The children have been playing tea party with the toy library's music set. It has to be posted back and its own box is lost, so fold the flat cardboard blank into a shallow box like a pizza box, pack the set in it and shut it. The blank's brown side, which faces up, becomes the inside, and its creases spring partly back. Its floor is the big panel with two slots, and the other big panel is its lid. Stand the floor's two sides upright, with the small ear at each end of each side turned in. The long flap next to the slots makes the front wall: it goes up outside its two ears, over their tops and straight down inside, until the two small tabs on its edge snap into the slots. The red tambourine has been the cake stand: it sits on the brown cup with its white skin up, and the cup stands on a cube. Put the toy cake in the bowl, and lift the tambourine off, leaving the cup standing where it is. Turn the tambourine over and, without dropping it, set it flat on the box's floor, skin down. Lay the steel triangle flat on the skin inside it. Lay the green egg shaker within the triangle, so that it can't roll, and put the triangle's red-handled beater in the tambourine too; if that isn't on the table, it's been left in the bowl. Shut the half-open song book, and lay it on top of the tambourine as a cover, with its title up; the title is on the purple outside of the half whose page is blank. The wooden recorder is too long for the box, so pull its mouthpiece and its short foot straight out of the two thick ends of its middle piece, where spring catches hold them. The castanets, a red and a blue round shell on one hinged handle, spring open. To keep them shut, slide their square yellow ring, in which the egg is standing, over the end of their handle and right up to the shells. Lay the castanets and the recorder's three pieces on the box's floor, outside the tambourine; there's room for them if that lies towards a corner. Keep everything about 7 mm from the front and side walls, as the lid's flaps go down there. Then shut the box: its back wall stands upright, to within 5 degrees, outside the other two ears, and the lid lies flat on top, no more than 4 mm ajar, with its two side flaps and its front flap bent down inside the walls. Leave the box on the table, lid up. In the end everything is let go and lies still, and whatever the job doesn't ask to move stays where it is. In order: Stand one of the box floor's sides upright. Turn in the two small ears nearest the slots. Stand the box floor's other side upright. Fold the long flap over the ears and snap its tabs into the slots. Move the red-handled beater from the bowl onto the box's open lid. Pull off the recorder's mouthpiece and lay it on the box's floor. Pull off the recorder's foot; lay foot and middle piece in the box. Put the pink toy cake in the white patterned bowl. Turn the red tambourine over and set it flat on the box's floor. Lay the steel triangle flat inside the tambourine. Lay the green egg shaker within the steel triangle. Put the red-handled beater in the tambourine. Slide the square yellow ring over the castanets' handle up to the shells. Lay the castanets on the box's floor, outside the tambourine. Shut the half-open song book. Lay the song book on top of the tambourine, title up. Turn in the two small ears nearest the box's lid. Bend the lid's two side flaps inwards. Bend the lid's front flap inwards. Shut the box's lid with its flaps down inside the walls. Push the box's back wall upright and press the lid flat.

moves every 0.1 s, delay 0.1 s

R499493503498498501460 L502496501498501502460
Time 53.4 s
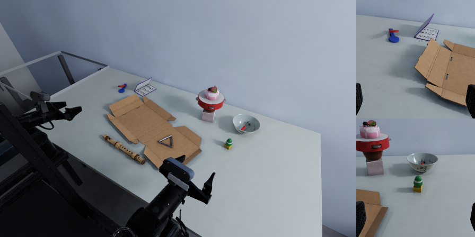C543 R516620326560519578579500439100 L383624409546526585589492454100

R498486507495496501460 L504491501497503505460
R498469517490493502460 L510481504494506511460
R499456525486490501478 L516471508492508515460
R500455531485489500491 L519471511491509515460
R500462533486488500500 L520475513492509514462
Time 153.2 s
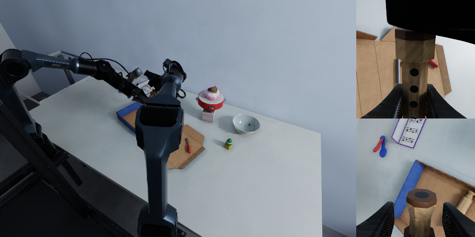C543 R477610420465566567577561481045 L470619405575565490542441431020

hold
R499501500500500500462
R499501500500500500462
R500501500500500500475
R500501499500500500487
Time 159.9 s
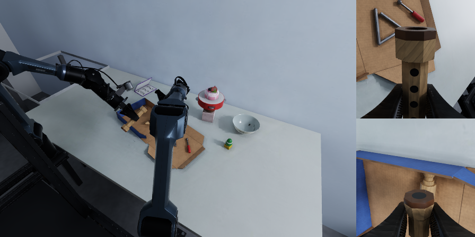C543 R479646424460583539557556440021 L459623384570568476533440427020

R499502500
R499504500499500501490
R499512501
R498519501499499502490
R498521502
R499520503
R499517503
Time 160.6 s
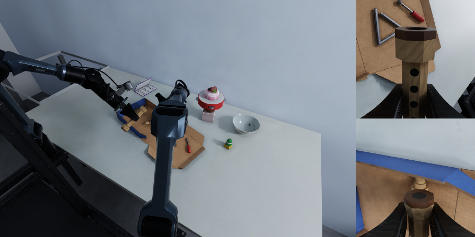C543 R479652423458583536557555439021 L459623384570568476533440427020

R500513503
R500511503
R500509503
R500509502
R500510502
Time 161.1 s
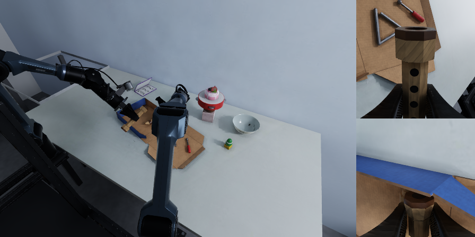C543 R479657424458583536557555439021 L459623384570568476533440427020

R500508502
R500507502
R500504502
R500502502
R500501502
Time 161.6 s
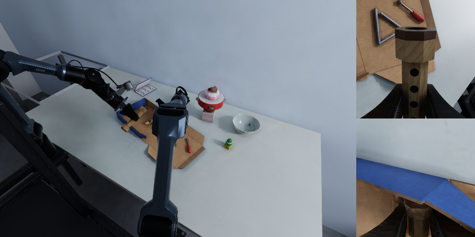C543 R479659424458583537557555439021 L459623384570568476533440427020

R500501502
R500501502
hold
hold
hold
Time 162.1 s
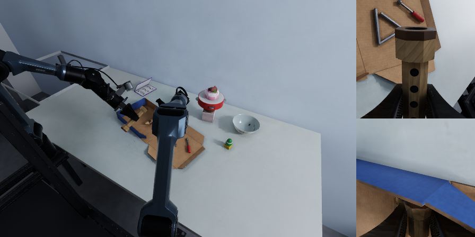C543 R479659424458583538556556440021 L459623384570568476533440427020

hold
hold
R500500500499499500514 L500502502498499502490
L500504503497498504490
R500496500 L500508505493494509490
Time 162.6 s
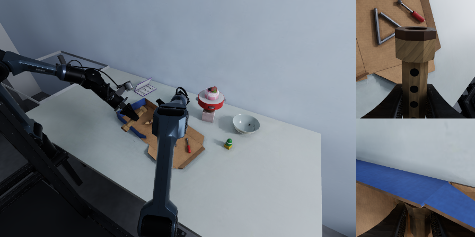C543 R479659425458582538556557440032 L459623384570568476534440428020

R500493499499499500491 L499511508490492513490
R500482499499499500490 L498514509487490516490
R499470499499499500494 L497515510486489517490
R505460499501499497500 L496516512487487518490
R512453500503499495500 L495516514488486518490
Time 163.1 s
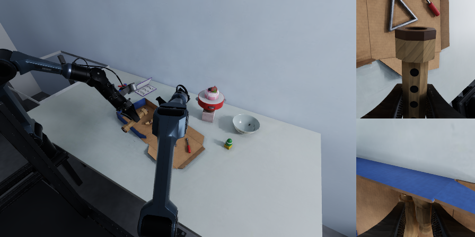C543 R479655425458583537556556439024 L459627386560575473552438442020

R524457501506497490500 L494516515490486517490
R533464501507497486500 L494515514491487516490
R533473500507497486500 L495512513493489514490
R535475500507496485500 L494511513494489513490
R538474501508496484500 L494511514495489513490
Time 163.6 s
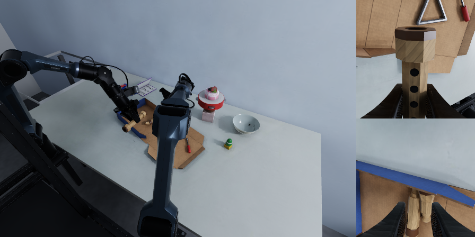C543 R490642425468585542566551445024 L457632390548584473574445462020

R538473501508496484500 L494511514495489513490
R539471500508496483500 L494512515496489513490
R540470499508496482500 L493512515496488513490
R539470499508496482500 L493511515496488513490
R540469498508496482500 L492511516497487513490
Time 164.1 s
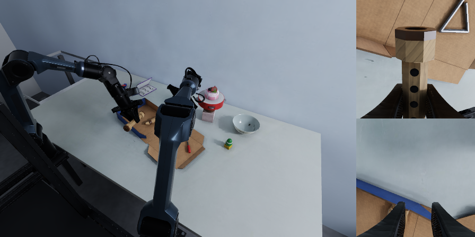C543 R505634424483586547578541453024 L454636393538589474587456477020

R541467498508497481500 L492511516497487513490
R540467497508497481500 L492511516497487512490
R540466496507497481500 L492510517498487512490
R540465495507497481500 L491510517498487512490
R540465494506498481500 L491510518499487513490
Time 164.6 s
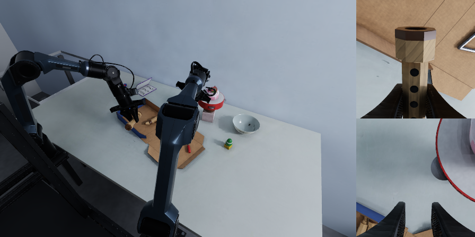C543 R520625422499585553588526459024 L452639398528593476595469494020

R540463493506498481500 L490510518499486513490
R540462492505498480500 L490510519500485513490
R537463491505498481500 L490509518500486512490
R531467492504499484500 L489510520500484513490
R526471493504499486500 L487511522501482515490
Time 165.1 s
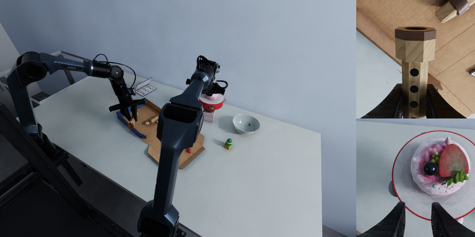C543 R534615418516581557593508463024 L449642403518596479598484512020

R517478497503500490500 L486511524501479516490
R509484499503500493500 L485511525502478516490
R504487501503500496500 L484510526504478515490
R503488501503500497500 L484509527505477514490
R502490501502500498500 L485509526506478512490
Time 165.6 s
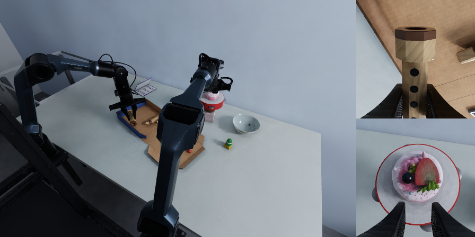C543 R538612417521579558593502463024 L444645410505599485592501539020

R502490500502500498500 L486508525507479509490
R502491500 L489506521506484507490
R501493500 L491505519506486505490
R501496501 L492506517505488504490
R501498501 L493506517505489504490
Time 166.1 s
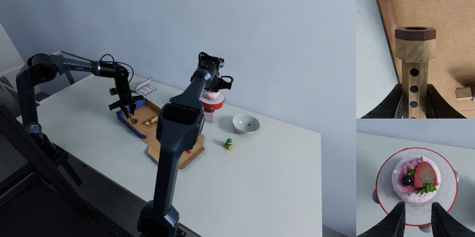C543 R538609417522578559593501463024 L441646416499600492581506558020

L492506516505489504490
L493506514504491503490
L494505514504492503490
L493506514504492503490
L494505512503494503490
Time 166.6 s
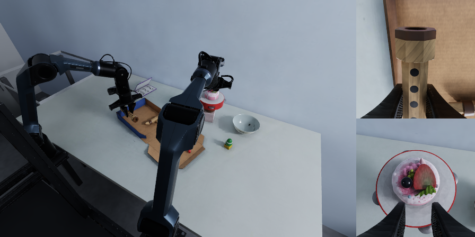C543 R538609417522577559593501463024 L439647419497600496575505566020

L495505510503496502490
L496505508502498502490
L497505507502498502490
L496505507
L496505506
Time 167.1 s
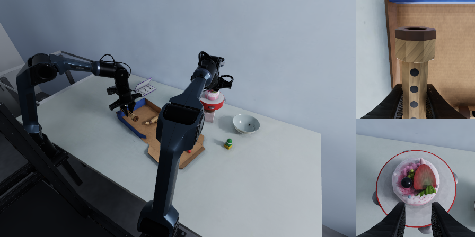C543 R538609417522577560593501463024 L439647420496600497573505568020

L497504505
L498503504
L499502502
hold
hold
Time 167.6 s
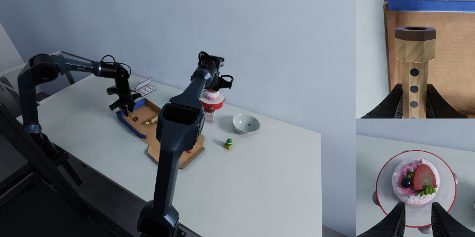C543 R538609417522577560593501463024 L438648421495600498572505569020

hold
hold
R500503501500500500540 L500502499498500502490
R500505503499500500540 L499504499497500503490
R501508506500500500540 L500511499497500505490
R501510508500500500538 L499516498496501506490
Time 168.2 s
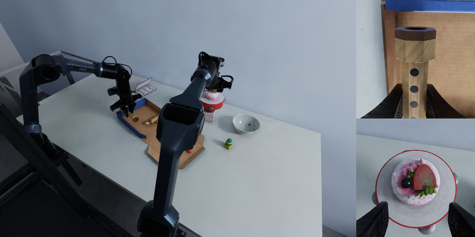C543 R539610418522578559593501463069 L438650421493600497572507569020

R501511509500500499525 L500522498496501505490
R501510511500499499510 L500525499497501504490
R501509512 L501521499498501502490
R500509512 L503518500
R500512513 L502512500
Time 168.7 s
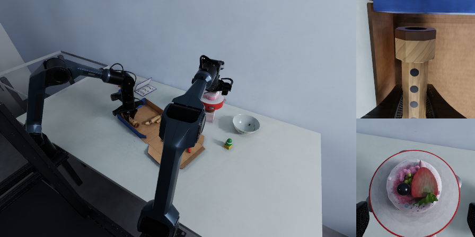C543 R540615421523578558593501463093 L438660421487599494571513569020

R501514515 L500508499
R500510512 L500504498
R500509511 L500502498
R500508510 L500501498
R501508511 L499501498
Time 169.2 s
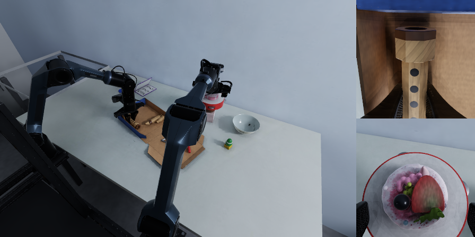C543 R541620425522578558593500463093 L438662421488599494571513569020

R500507510 L499501498
R500506508 L499501498
R499503506
R499503506
R499504507
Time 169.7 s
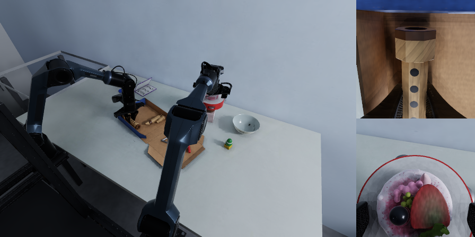C543 R542623428522578558593500463093 L438662421488599494572513568020

R499505508
R499503506
R498501504
R498499503
R497498502
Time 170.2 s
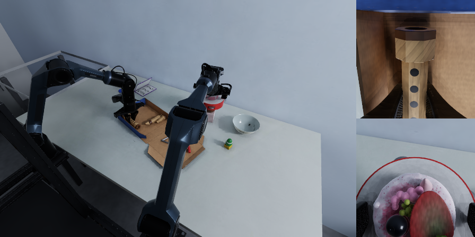C543 R543625429523578558593500463093 L438662421488599494572513568020

R497498502
R497499502
R498499502
R499499501
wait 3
R500500500501500500460 L500500500500500501514
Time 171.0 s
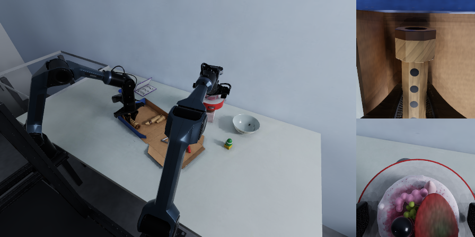C543 R542625430523578559593500464093 L438662421488599494572513568020

R500500500501500500460 L500500500500500501506
R500500500500500500468 L500498500
R500499499500500500486 L502494501
R499500499500500500490 L502485501
R499500499500500500490 L502477502
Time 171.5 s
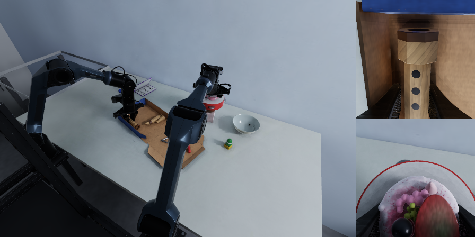C543 R542625430523577559593500464058 L437662420485599492572516568025

R499499499500500500490 L504466503503499495500
L507457505506499491500
R500492499 L508461505507499489500
R500485498499500500490 L506469504506500491500
R508473495500502500490 L505482504504500494500
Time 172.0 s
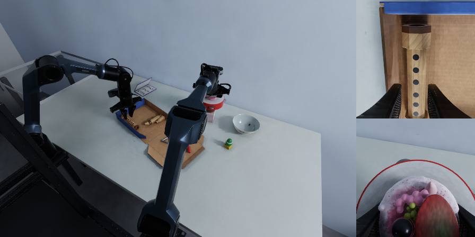C543 R542623430523577559593500464058 L436651420491600496572509569025

R516465493501503500490 L507489504504500495500
R517472493 L507492504503500496500
R528482488500504500490 L507492505503499496500
R536492484499506501490 L508491505503499496500
R536497484499505501490 L508492506503499495500
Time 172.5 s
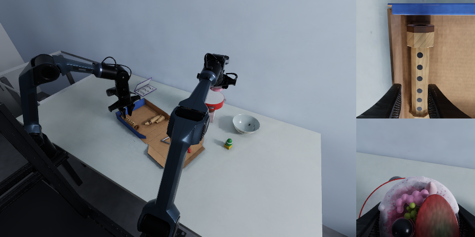C543 R549611427526575560592500460058 L436650420491600496572509569025

R537506483498505501490 L507493505503500496500
R536513482498505502490 L506494504502500497500
R536518483498505502490 L504496502
R536524482497505503490 L503498502
R536527482497505503490 L502498501
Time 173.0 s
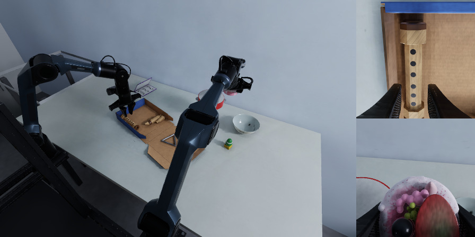C543 R564614420531577556588499453058 L437648421495600498572505569025

R535528482498505503490
R524521488499503502490
R521524490500502502490
R521529490500502501490
R523533489500503501490
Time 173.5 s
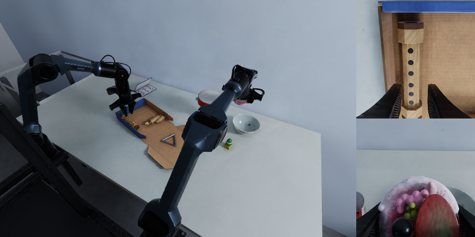C543 R574622414531579552586500448058 L438648421495600499572505569025

R525535487500504501490
R524536486501504501490
R520535487501503501490
R515534490501503501490
R512530492
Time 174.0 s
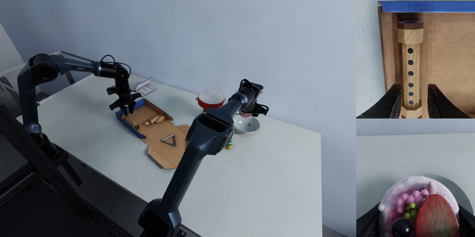C543 R582636408533580550583500444058 L438648421495600499572504569025

R508526496
R505523498
R504524500
R503524500
R504524500
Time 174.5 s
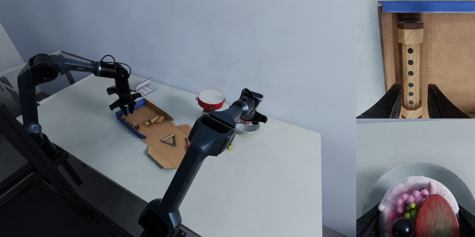C543 R583646406534580550583500444058 L438648421495600499572504569025

R503519499
R503516499
R503513499
R504513500
R504513499
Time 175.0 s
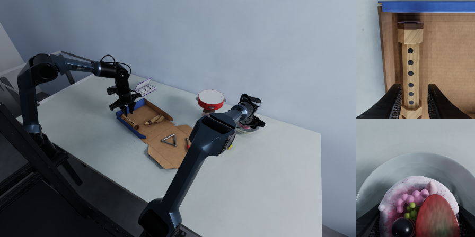C543 R583651407534580550583500444058 L438648421495600499572504569025

R503514499
R503511498
R503510499
R503509499
R503508499
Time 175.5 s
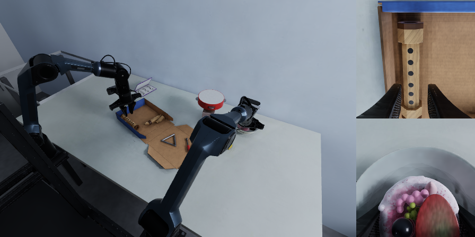C543 R583654407534580550583500444058 L438648421495600499572504569025

R503507498
R502506498
R503505498
R503504498
R503504499
